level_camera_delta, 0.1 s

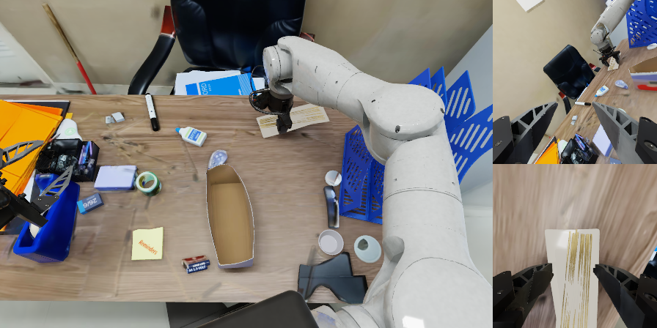R 99 757 504, 0 100 0, -25 0 97, 64. L -353 474 235, 41 31 86, 60 62 -51, 57. Camera 770, 0 90 43, 100 0 0

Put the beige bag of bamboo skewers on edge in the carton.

R500501499500500500458 L526493500499523523490
